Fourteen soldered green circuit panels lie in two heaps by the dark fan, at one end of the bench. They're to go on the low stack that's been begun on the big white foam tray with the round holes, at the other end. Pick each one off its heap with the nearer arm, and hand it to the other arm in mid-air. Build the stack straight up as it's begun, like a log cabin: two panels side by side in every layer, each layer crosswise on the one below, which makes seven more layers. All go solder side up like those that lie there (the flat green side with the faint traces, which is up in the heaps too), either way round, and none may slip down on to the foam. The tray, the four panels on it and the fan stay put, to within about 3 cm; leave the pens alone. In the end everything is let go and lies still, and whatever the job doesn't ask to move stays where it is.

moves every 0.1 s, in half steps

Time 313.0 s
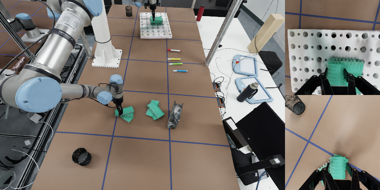C555 R456744385496598482464515592065 L536728691510599494497507600060

R500508498 L494508499
R500508500 L494508499
R500508500 L496508499
R500508500 L496508499
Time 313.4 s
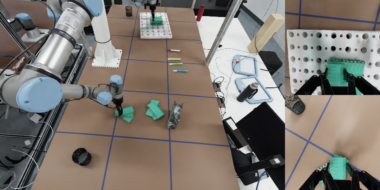C555 R456744385496598482464516592065 L535729691510599494497507600060

R500510500 L498508498
R500510500 L500508500
R500510500 L500508500
R500508500 L500506498
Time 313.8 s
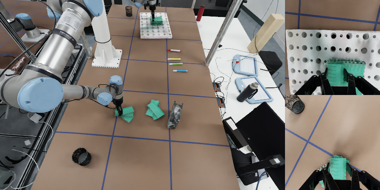C555 R456745385496598482464516592065 L535730692510599494497506600060

R502508500 L502506498
R502508502 L501506496
R502508502 L501506496
R502508502 L501506496
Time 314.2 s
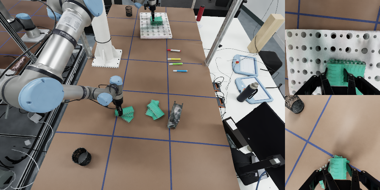C555 R456746384496598482464516592065 L535731692510599494497506600060

R500506502 L501504496
R500504502 L501502496
hold
hold
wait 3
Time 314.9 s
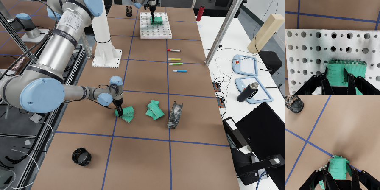C555 R456747385496598482464516592065 L535731691510599494497507600060

hold
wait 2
R502498498 L500500502500500502514
R502496500 L500500502500500502511
L500500502500500502511
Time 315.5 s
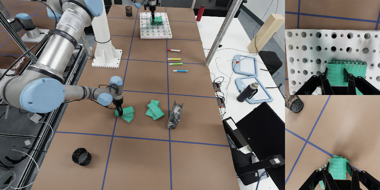C555 R456747385496598482464516592065 L535731691510599494497507600061

L500500502500500500511
R500498500500500500493 L500500502500500500508
R500498500500500500493
R500484500500500500493 L500486500
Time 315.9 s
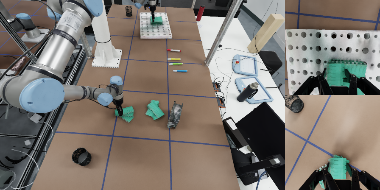C555 R456746385496598482464515592063 L535731691510599494497506600070

R500472500 L500472500
R508444517500496500466 L497444478500508500509
R517420534500490500467 L494422456502516500509
R533400566500482498467 L491406416504528501517
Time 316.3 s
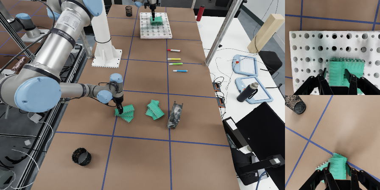C555 R457741387496598482463515591060 L535726689510599494500506600074

R547388593502474498490 L489398384504538501517
R558382615501468496490 L488394360506546501510
R547408595502474498490 L489418384504538499508
R552408604501472496490 L487418375504540501500
